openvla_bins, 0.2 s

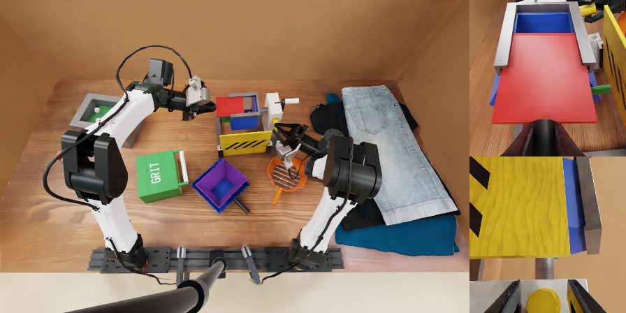R 146 -95 798, -83 -50 25, 1 -46 -89, 31. L -77 -163 766, 85 5 53, 7 98 -20, 15. Camera 805, 0 -46 -89

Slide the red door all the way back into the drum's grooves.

128 128 128 128 128 128 88 128 124 130 128 122 124 0
